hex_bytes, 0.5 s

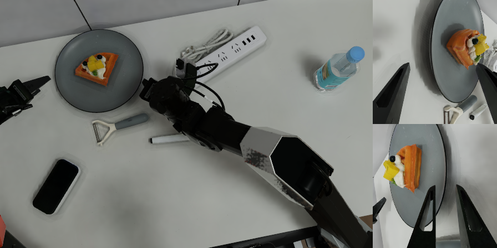R -93 786 269, -54 55 64, 64 76 -12, 19. L -346 772 260, 50 56 67, 64 -75 16, 72. Camera 836, 0 98 21, 100 0 0

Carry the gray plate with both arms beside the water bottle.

7EE81194D800800800CE37FF7889447F3822809CFD
